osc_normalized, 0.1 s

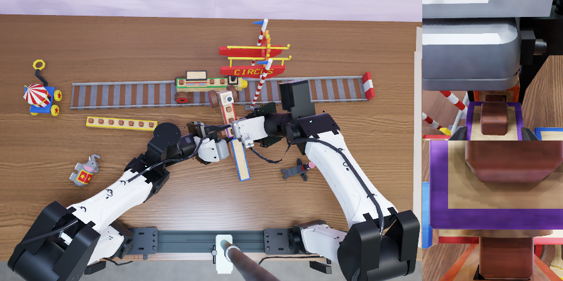R 306 -91 159, 28 59 -76, 84 24 49, 31. L 271 -37 195, 40 -89 -23, -83 -25 -50, 31. Camera 40 21 912, 28 -2 -96, 0 -100 2

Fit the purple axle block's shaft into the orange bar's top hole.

[-0.006, 0.009, 0.001, 0.005, 0.003, 0.008, 1.00, -0.001, -0.002, 0.002, 0.000, 0.000, 0.000, 1.00]
